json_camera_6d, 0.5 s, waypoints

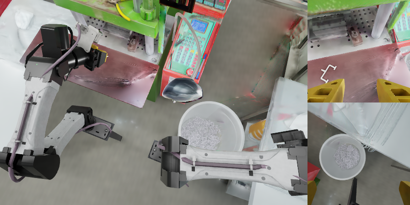R 369 154 499, 46 18 87, 16 95 -28, 94. L -200 -189 683, 43 -40 81, 83 53 -18, 34. Camera 827, 0 -27 -96
{"right": {"position": [0.369, 0.154, 0.499], "rotation": [0.873, -0.266, -0.408, 0.159, 0.947, -0.278], "gripper": 0.094}, "left": {"position": [-0.200, -0.189, 0.683], "rotation": [0.360, -0.746, -0.560, 0.828, 0.532, -0.177], "gripper": 0.034}}

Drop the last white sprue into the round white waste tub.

{"right": {"position": [0.368, 0.154, 0.499], "rotation": [0.871, -0.277, -0.405, 0.170, 0.945, -0.280], "gripper": 0.094}, "left": {"position": [-0.278, -0.227, 0.814], "rotation": [0.318, -0.866, -0.386, 0.915, 0.387, -0.113], "gripper": 0.034}}
